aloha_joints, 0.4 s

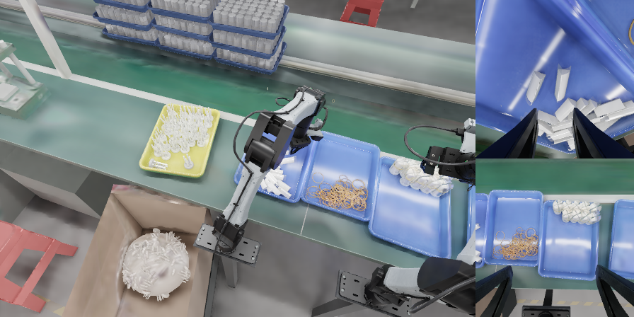R joints -12 78 98 -83 -7 -11, 282 -268 312, 47 3 -88, 3 -100 -2, 98. L joints -17 127 109 -77 -5 36, 395 124 80, -6 11 -99, -80 -60 -2, 40. Camera -234 107 923, 52 18 -84, 33 -95 -1
[-0.301, 2.218, 1.908, -1.351, -0.082, 0.629, 0.41, -0.209, 1.355, 1.710, -1.449, -0.120, -0.198, 1.00]

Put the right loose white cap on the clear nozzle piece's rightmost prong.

[-0.333, 2.275, 1.923, -1.354, -0.100, 0.664, 0.41, -0.209, 1.355, 1.710, -1.449, -0.120, -0.198, 1.00]
